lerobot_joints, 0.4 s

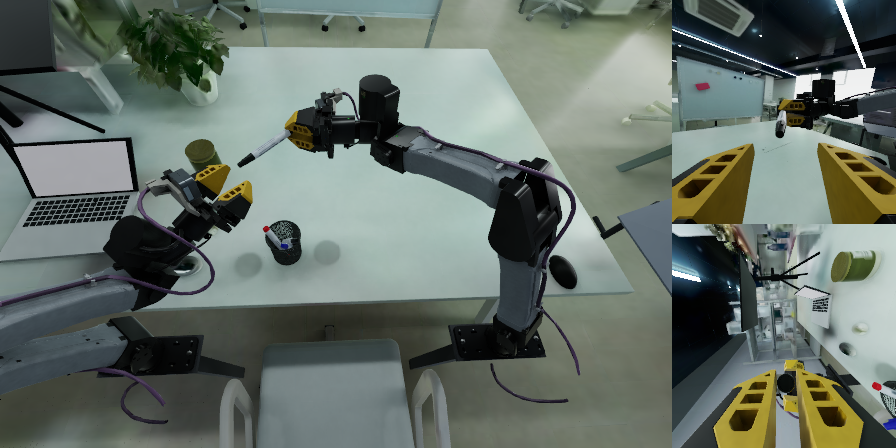R joints 39 120 102 13 -45 88, 384 68 316, 9 99 -7, -4 -7 -100, 15. L joints -39 65 19 64 4 -8, 268 172 304, 70 -65 30, -70 -70 12, 59. Camera -84 6 728, 50 -4 -86, -4 -100 3
{"right_j1.pos": 39.2, "right_j2.pos": 120.4, "right_j3.pos": 101.6, "right_j4.pos": 13.3, "right_j5.pos": -45.4, "right_j6.pos": 88.1, "right_grip.pos": 16, "left_j1.pos": -38.5, "left_j2.pos": 65.5, "left_j3.pos": 19.3, "left_j4.pos": 63.8, "left_j5.pos": 4.0, "left_j6.pos": -8.3, "left_grip.pos": 64}

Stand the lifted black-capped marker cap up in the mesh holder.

{"right_j1.pos": 38.6, "right_j2.pos": 117.4, "right_j3.pos": 99.3, "right_j4.pos": 14.1, "right_j5.pos": -46.4, "right_j6.pos": 89.5, "right_grip.pos": 0, "left_j1.pos": -39.4, "left_j2.pos": 65.7, "left_j3.pos": 19.6, "left_j4.pos": 66.6, "left_j5.pos": 3.5, "left_j6.pos": -7.5, "left_grip.pos": 64}
